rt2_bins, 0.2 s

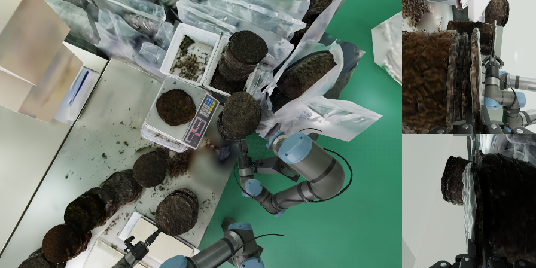R 337 -263 174, 57 -82 0, -4 -2 -100, 10. L 472 392 127, -26 -96 -12, 1 -13 99, 9. Camera 436 23 1415, 8 -15 -99, -86 -50 0

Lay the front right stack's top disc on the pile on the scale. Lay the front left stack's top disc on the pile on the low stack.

0 128 128 136 128 128 128 254 128 128 135 128 128 128 255
